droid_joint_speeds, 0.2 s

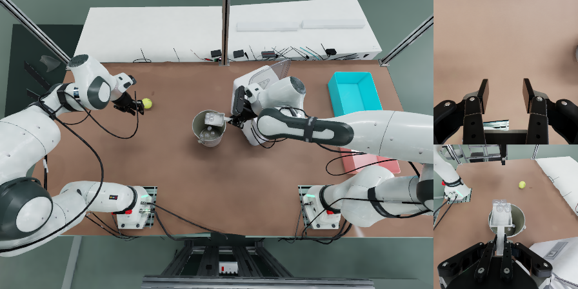R joints 50 -5 3 -132 37 153 -57, 350 -16 304, 8 56 -83, 99 -16 -2, 19. L joints -4 -21 -1 -144 -9 122 0, 413 457 273, 0 -12 -99, -1 -99 12, 45. Camera -31 43 1066, 32 1 -95, 0 -100 -1

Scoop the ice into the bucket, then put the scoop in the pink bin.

[0.04, 0.26, 0.08, 0.17, -0.31, 0.21, 0.54, 1.00, 0.00, 0.00, 0.00, 0.00, 0.00, 0.00, 0.00, 0.50]
